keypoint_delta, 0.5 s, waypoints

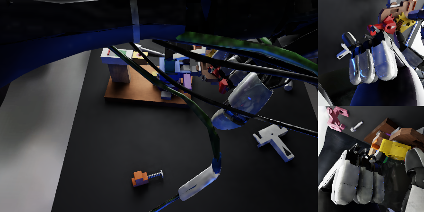R 112 370 384, -42 71 -57, 82 3 -57, 32, tips 40 100 68, 43 43 73, 23 74 4, 38 72 -9, 49 71 -26. L 91 343 223, -7 86 -50, 38 49 79, 43, tips 33 -107 76, 34 -38 78, 17 -76 7, 31 -76 -4, 42 -80 -24. Camera 463, -2 83 56, 100 3 0

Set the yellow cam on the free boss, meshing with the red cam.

R499504500527500480474498517i500500500m500500500 L500500500502503505498497495t500501500i500499500
